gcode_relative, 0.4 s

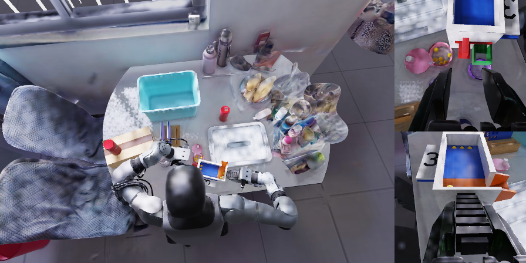R 144 -176 93, 27 87 -41, 96 -30 0, 22. L 215 19 123, -19 -58 -79, -96 29 2, 34. Camera -21 -20 1068, 37 -2 -93, -8 -100 -1

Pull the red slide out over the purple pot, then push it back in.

T1 G91 G1 X0.8 Y13.1 Z-6.5 A0.0 B0.1 C-0.1 S0.0
T2 G91 G1 X-3.7 Y-7.5 Z-11.5 A0.2 B0.2 C-0.6 S34.2
